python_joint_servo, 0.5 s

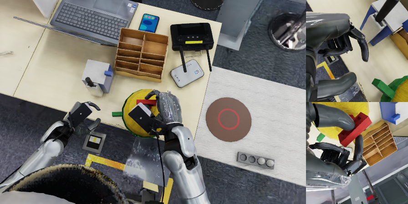R joints -9 3 33 -102 47 5 22, 371 -5 244, 13 72 -68, 95 10 29, 14, tips 63 132 72, 21 149 111, 8 114 53, -11 115 52, -33 111 53. L joints 10 9 -17 -100 -23 4 16, 314 171 110, 29 -82 -50, -94 -33 0, 29, tips 47 -111 94, 15 -142 115, -6 -101 57, -21 -103 55, -45 -99 55. Camera 157 -85 1002, 28 7 -96, 26 -97 0
right.servo_j([-0.164, 0.051, 0.575, -1.782, 0.814, 0.094, 0.387])
right.gripper.move(0.014)
right.move_thumb(0.063, 0.132, 0.072)
right.move_index(0.021, 0.149, 0.111)
right.move_middle(0.008, 0.114, 0.053)
right.move_ring(-0.011, 0.115, 0.052)
right.move_little(-0.033, 0.111, 0.053)
left.servo_j([0.182, 0.165, -0.305, -1.744, -0.404, 0.075, 0.281])
left.gripper.move(0.029)
left.move_thumb(0.047, -0.111, 0.094)
left.move_index(0.015, -0.142, 0.115)
left.move_middle(-0.006, -0.101, 0.057)
left.move_ring(-0.021, -0.103, 0.055)
left.move_little(-0.045, -0.099, 0.055)

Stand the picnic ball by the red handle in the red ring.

right.servo_j([-0.173, -0.176, 0.396, -1.876, 0.591, 0.170, 0.283])
right.gripper.move(0.000)
right.move_index(0.021, 0.148, 0.111)
left.gripper.move(0.033)
left.move_thumb(0.046, -0.112, 0.094)
